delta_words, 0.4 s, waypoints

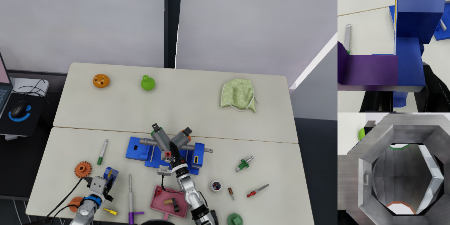R 11 966 353, -37 -1 93, 1 -100 -1, 56. L -235 999 228, 29 49 82, 94 3 -35, 16. Camera 1109, 0 88 47, 100 0 0

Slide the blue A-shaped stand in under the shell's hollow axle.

R right 10 down 1 away 3 cw 2 close 41 L right 5 up 6 away 74 ccw 12 tipright 2 close 16
